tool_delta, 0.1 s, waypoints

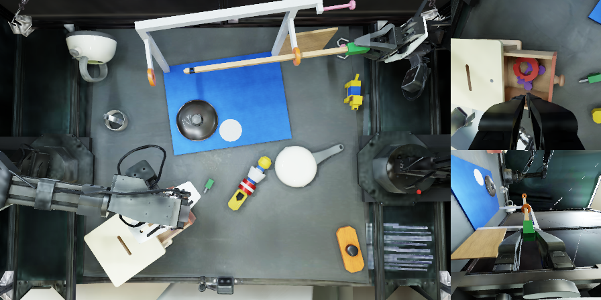R 277 644 269, -99 -1 -15, 0 -100 1, 20. L -148 709 -108, -27 95 -13, 76 29 58, 0. Camera 870, -1 100 6, 100 1 0

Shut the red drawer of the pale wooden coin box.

R500500500501500500488 L510530516528502497500
